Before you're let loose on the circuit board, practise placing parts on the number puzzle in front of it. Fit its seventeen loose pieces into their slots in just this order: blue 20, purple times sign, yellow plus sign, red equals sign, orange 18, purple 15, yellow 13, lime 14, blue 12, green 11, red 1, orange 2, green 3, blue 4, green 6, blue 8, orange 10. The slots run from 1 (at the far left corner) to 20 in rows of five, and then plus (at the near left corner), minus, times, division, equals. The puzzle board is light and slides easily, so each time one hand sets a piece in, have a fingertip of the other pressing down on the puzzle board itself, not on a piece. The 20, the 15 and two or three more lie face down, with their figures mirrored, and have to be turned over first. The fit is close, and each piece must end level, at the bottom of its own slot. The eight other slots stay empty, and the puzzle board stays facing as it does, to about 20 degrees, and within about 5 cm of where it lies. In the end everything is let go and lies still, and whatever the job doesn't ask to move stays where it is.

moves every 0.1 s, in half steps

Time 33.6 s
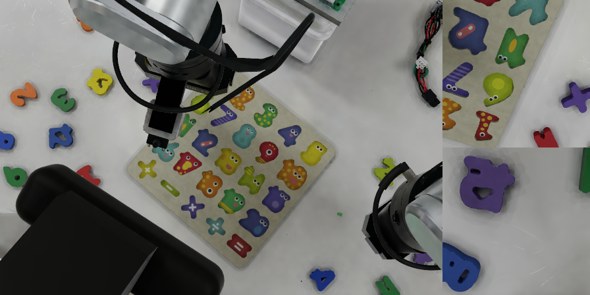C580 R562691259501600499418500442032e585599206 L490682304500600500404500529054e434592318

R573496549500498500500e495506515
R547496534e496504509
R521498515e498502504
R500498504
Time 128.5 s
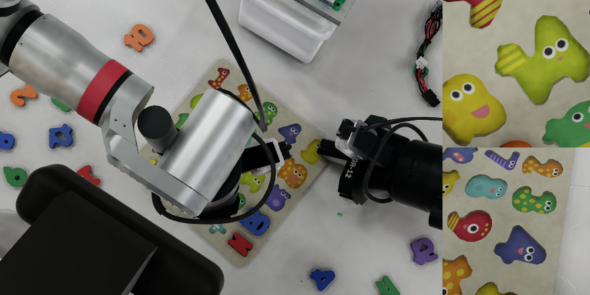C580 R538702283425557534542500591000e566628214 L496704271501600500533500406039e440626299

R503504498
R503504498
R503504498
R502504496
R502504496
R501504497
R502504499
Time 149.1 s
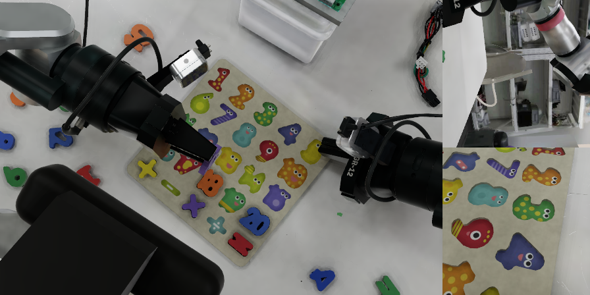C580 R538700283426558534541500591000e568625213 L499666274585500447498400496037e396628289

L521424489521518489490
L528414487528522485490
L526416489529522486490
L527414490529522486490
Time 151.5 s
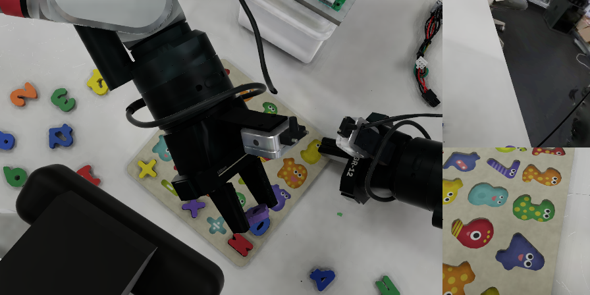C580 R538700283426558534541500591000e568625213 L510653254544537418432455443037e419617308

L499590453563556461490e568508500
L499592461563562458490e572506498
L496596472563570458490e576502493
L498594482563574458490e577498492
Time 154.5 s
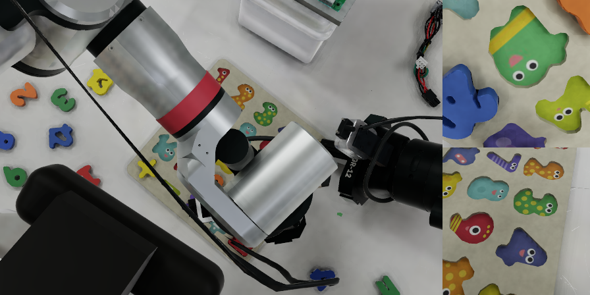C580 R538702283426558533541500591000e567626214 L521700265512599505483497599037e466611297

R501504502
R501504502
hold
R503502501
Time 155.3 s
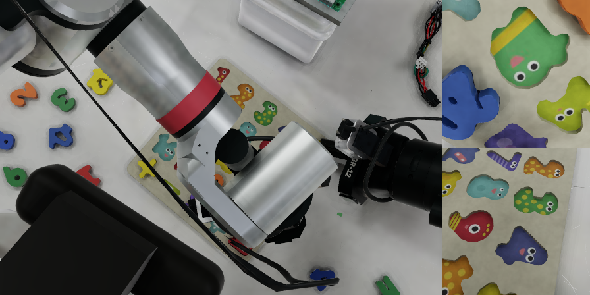C580 R538702283425557534541500591000e566627215 L521700265512599505483497599037e466611297

R506504499
R505504497
R503504498
R503504498
R503504498
R503504498
R503504498
R503504498 L498504501
R503504498 L499506503
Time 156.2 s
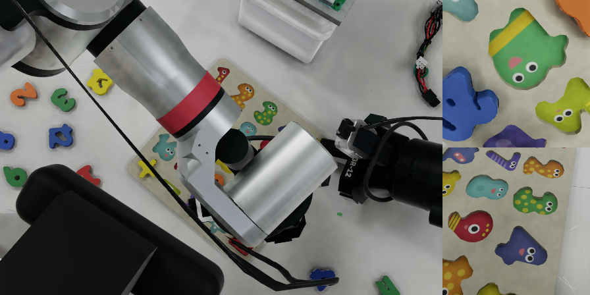C580 R538702283425557534541500591000e566627215 L521700266512599505483497599037e466611297

R503504498 L501506502
R503504498 L500506500
R503504498 L499508498
R503504498 L499508498
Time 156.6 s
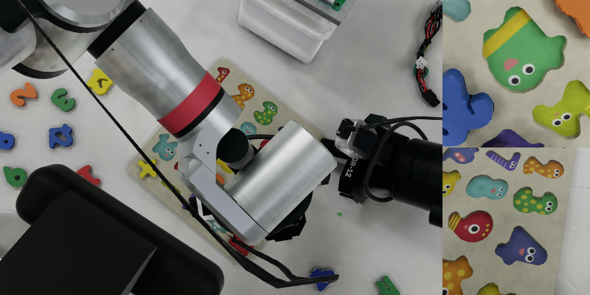C580 R538702283425557534541500591000e566627215 L521701266512599505483497598037e466612297

R503504498 L499508498
R503504498 L499508498
R503504498 L499506498
R503504498 L499506498
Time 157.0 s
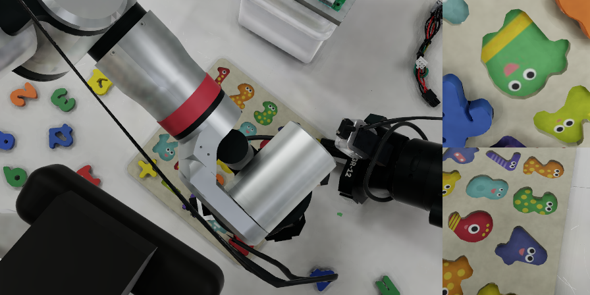C580 R538702283425557534541500591000e566627215 L522703266512599505483497598037e466613296

R503504498 L499508498
R503504498 L496506498
R503504498 L495502496
R503504498 L493500497
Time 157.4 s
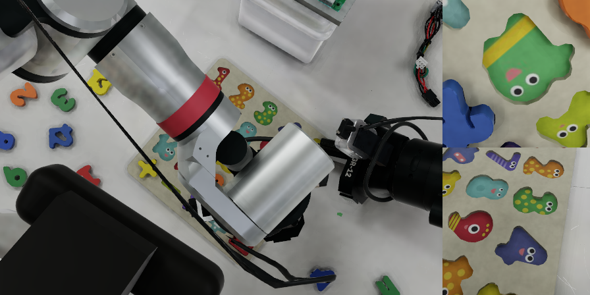C580 R538702283425557534541500591000e566627215 L521703266513599505483497599037e466613296

R503504498 L493500497
R503504498 L494502499498500504490
R503504498 L497502499497500507490
R503504498 L499502498495498508490
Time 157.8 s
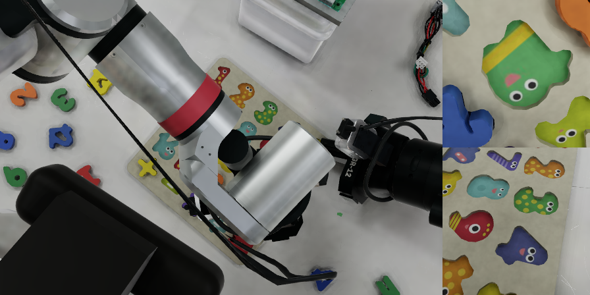C580 R538702283425557534541500591000e566627215 L521704266510599504484497599037e466613296

R503504498 L501500497495498508490
R503504498 L501500497495498508490
R503504498 L501500497495498508490
R503504498 L501500497495498508490
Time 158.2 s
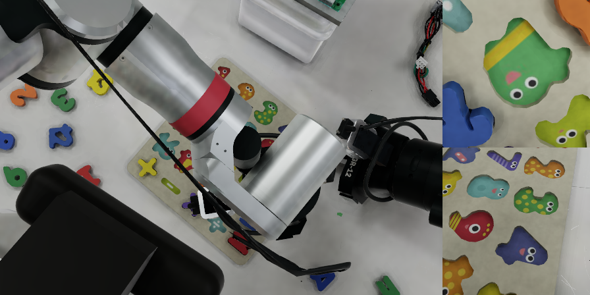C580 R538702283425557534541500591000e566627215 L521704266505600502483499599037e468613294

R503504498 L501500497495500508490
R503504498 L501500497495500508490
R503504498 L501500497495498508490
R503504498
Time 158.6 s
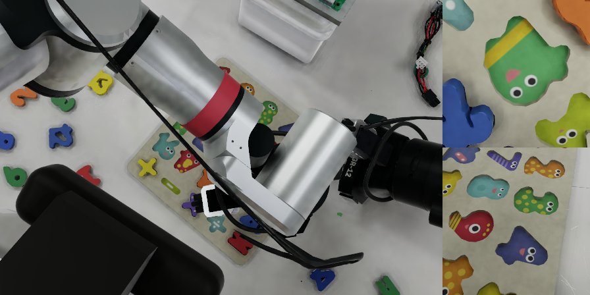C580 R538702283425557534541500591000e566627215 L521704266500600500483500599037e469613293

R503504498 L501500497
R503504498 L501502497
R503504498
R503504498
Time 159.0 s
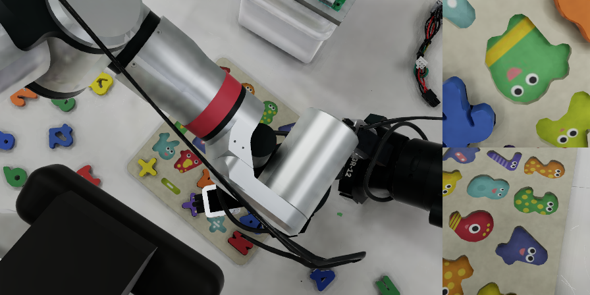C580 R538702283425557534541500591000e566627215 L521704266500600500483500599037e469613293

R503504498
R503504498
R503504498
R503504498
R503504498
R503504498
R503504498
R503504498 L499502498500500500514
R503504498 L499502498500500500506
R503504498
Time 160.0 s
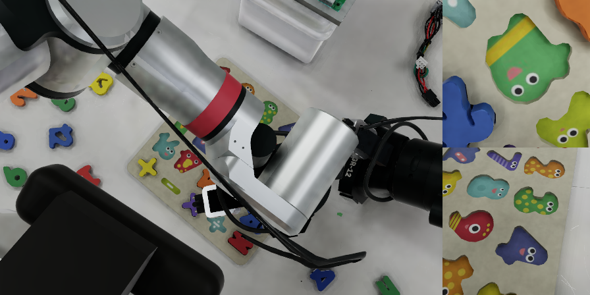C580 R538702283425557534541500591000e566627215 L521704266500600500483500599044e469613293

R503504498
R503504498
R503504498
R503504498
R503504498
R503504498
R503504498 L500488500
R503504498 L498476501
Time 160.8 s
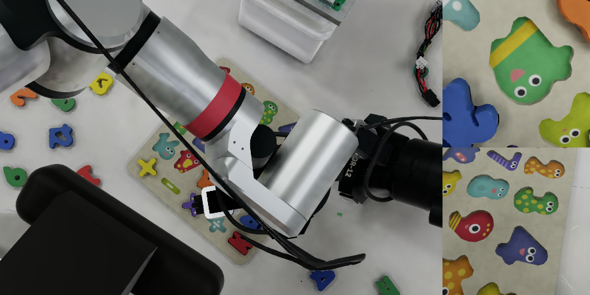C580 R538702283425557534541500591000e566627215 L521703266499600500483500599043e469612293

R503504498 L501452502500500500512
R503504498 L503436501500500500512
R503504498 L506430501499500498507
R503504498 L504430500
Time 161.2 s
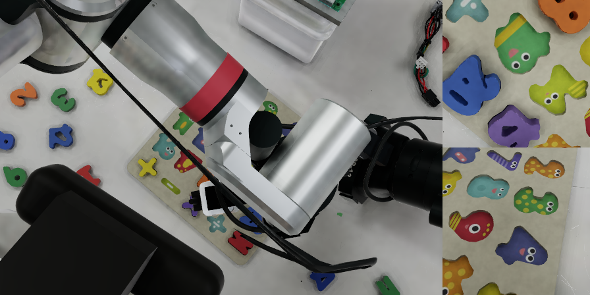C580 R538702283425557534541500591000e566627215 L520692266499600500484499599054e469607297

R503504498 L504456500e509460514
R503504498 L504484500e510474505
R503504498 L499496503
R503504498
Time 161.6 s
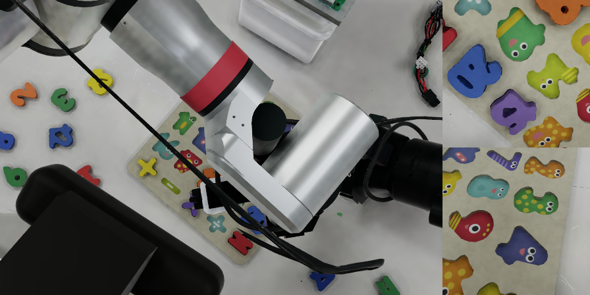C580 R538702283425557534541500591000e566627215 L521688266500600500484500599054e470602299

R503504498
R503504498
R503504498
R503504498
R503504498 L496500505e493502504
R503504498 L486504518496496500500e476508518
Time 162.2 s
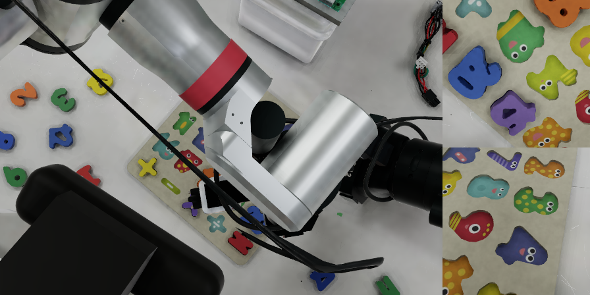C580 R538702283425557534541500591000e566627215 L520688267500600499483501599054e468603300

R503504498 L468510536492494498500e449516535
R503504498 L450514555489490497500e421524547
R503504498 L430518570488488496500e395526552
R503504498 L412520581490488495500e373524549
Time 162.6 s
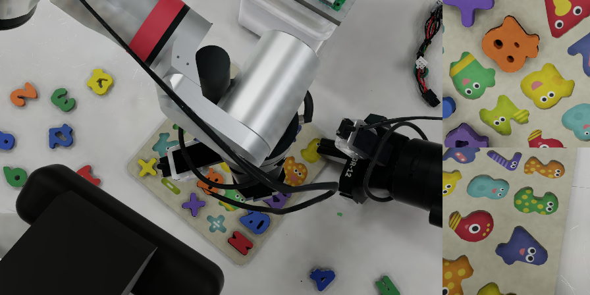C580 R538702283425557534541500591000e566627215 L509690278502600491477509597054e451606308

R503504498 L391520590495486496500e357518540
R503504498 L376516592499486498500e348508529
R503504498 L362512589502490499500e347496516
R503504498 L356506583507492500500e351482504
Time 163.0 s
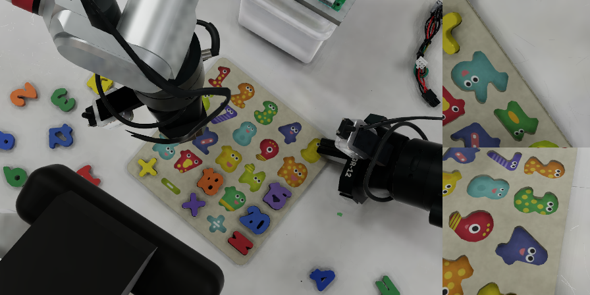C580 R538702283425557534541500591000e566627215 L483693296504599491470510595054e422607314

R503504498 L357498573509494504500e365470492
R503504498 L369492559510498505500e387464486
R503504498 L388488547511500507500e411462485
R503504498 L414488533509502506500e437468485
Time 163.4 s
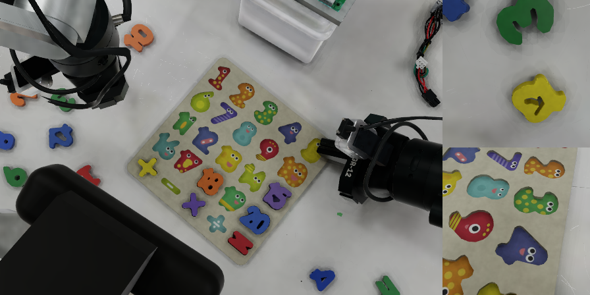C580 R538702284425557534541500591000e566627215 L458691307500600497469503595054e401600312

R503504498 L451492519507502503500e463480490
R503504498 L482498509e486492497
R503504498
R503504498
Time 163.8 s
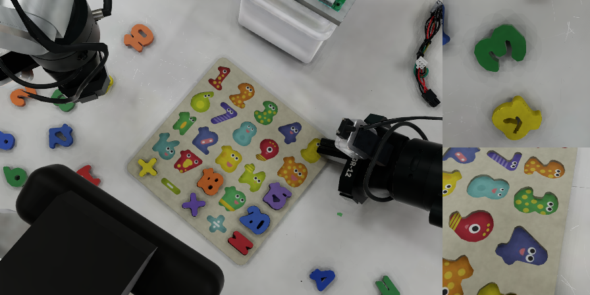C580 R538702284425557534541500591000e566627215 L454690308499600499469501595054e397598311

R503504498
R503504498
R503504498
R503504498
R503504498
R503504498
R503504498 L502530503e503526493
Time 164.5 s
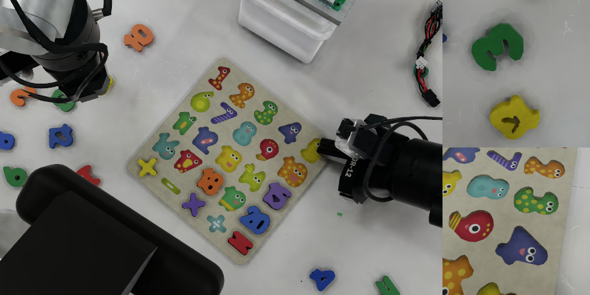C580 R538702284425557534541500591000e566627215 L454691309500600500469500595054e397599310

R503504498 L502586503e507574474
R503504498 L499600494e507586465
R503504498 L494556487e502548477
R503504498 L499514494
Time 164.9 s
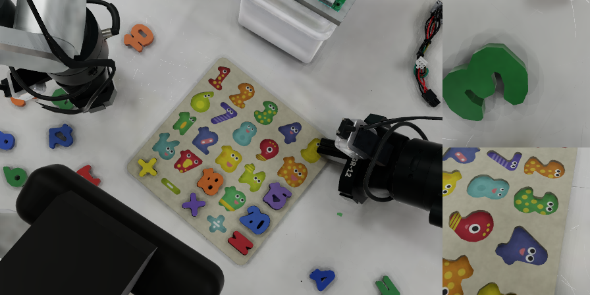C580 R538702284425557534541500591000e566627215 L453705309499600500469500595054e398610306

R503504498
R503504498
R503504498
R503504498
R503504498
R503504498
R503504498
R503504498 L500500500500500500474
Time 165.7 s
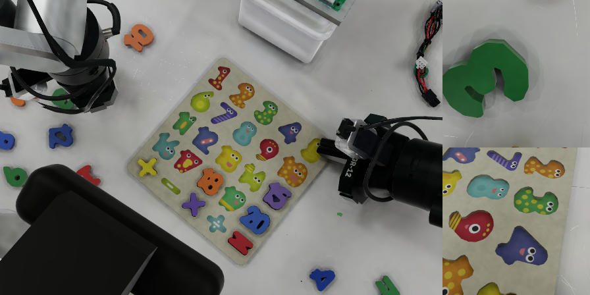C580 R538702283425557534541500591000e566627215 L454705309500600500469500595049e398610306

R503504498 L500500500500500500474
R503504498 L500500500500500500485
R503504498 L500500500500500500490
R503504498 L500500500500500500490
R503504498 L500500500500500500490
R503504498
R503504498
R503504498
R503504498
R503504498 L500488500
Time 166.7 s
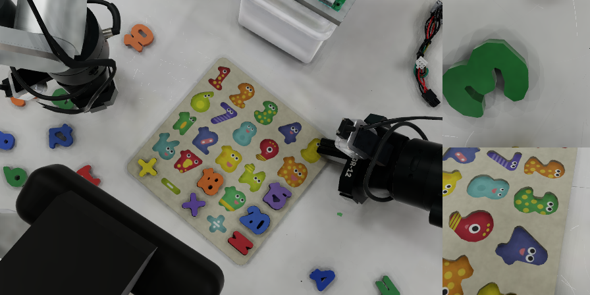C580 R538702283425557534541500591000e566627215 L454704309500600500470500595040e397610306

R503504498 L500476500
R503504498 L516454492503502493490
R503504498 L537438479503506486490
R503504498 L544432477504508481490
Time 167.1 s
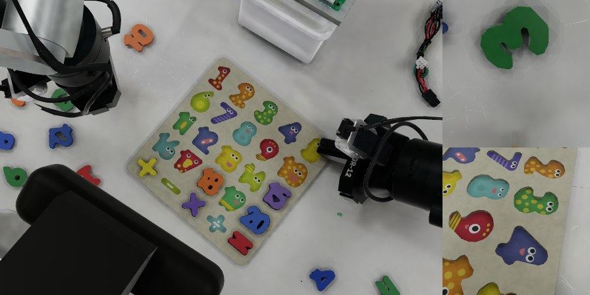C580 R538702283425557534541500591000e566627215 L459695306506600501472501596040e396606307

R503504498 L543434478506506480490
R503504498 L523460488504504488490
R503504498 L505488497
R503504498
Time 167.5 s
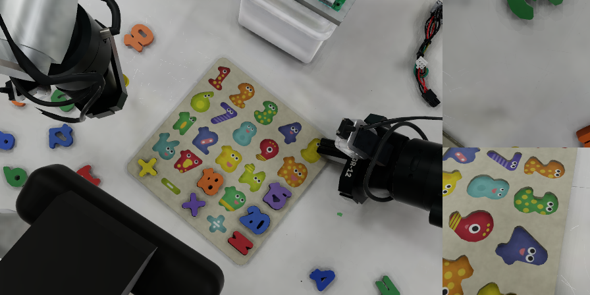C580 R538702283425557534541500591000e566627215 L463688304513599503474500597040e394604308

R503504498
R503504498
R503504498
R503504498
R503504498
R503504498 L512504493498498501490e511508503
R503504498 L542516476494496499490e539522509
R503504498 L580530454490494495490e574538517
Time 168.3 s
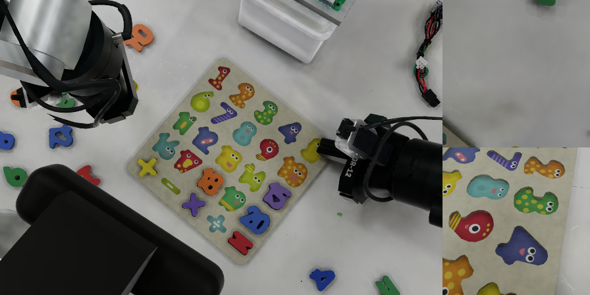C580 R538702284425557534541500591000e566627215 L468690301514599501471503596040e400606309

R503504498 L609536436488494496490e609542519
R503504498 L625534424492498498490e638538517
R503504498 L625530421498504501490e657524510
R503504498 L612526430507508503490e657506498
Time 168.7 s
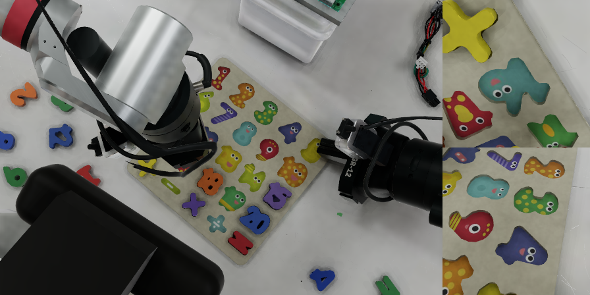C580 R538702284425557534541500591000e566627215 L492698286514599497469507595040e426613311

R503504498 L590518448514510503490e642492489
R503504498 L566512466515508502490e611484485
R503504498 L540506484511506503490e570486487
R503504498 L517502497506504501490e529494494
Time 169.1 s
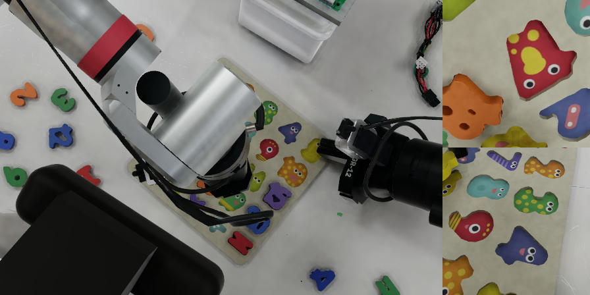C580 R538702284425557534541500591000e566627215 L504700280513599504473499596040e446611309

R503504498
R503504498
R503504498
R503504498
R503504498
R503504498
R503504498
R503504498
R503504498 L499502498
R503504498 L499506498
R503504498 L499506498
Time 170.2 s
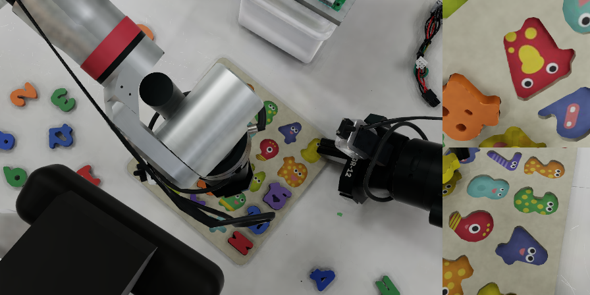C580 R538702284425557534541500591000e566627215 L504701280512599505473499596040e446611309

R503504498 L499506498
R503504498 L500508500
R503504498 L500508500
R503504498 L500506500
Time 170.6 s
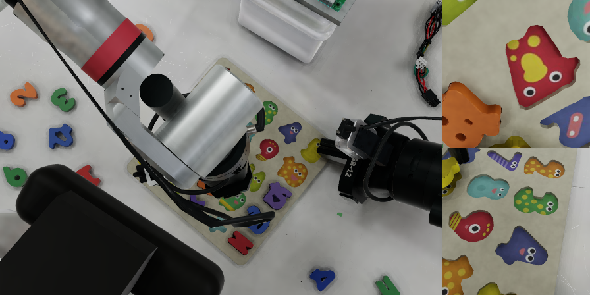C580 R538702284425557534541500591000e566627215 L503702280512599504472499596040e446612308

R503504498 L502506499
R503504498 L503506501
R503504498 L501506502
R503504498 L501506502
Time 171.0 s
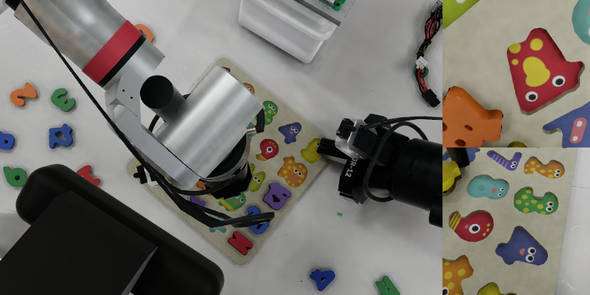C580 R538702284425557534541500591000e566627215 L503703280512599504472499596040e447612308

R503504498 L498504501
R503504498 L497502499
R503504498 L496502498
R503504498 L497500499
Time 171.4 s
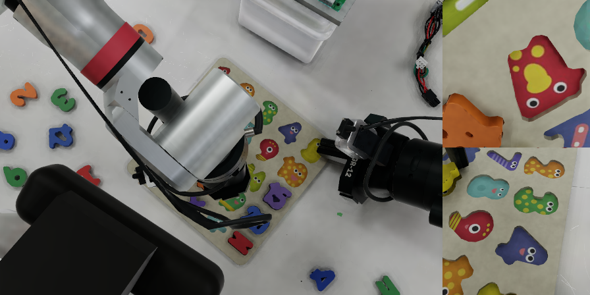C580 R538702284425557534541500591000e566627215 L503703279512599505473499596040e446612308

R503504498 L498500501499502503490
R503504498 L498502501499502506490
R503504498 L500502500497500507490
R503504498 L500502500497500507490
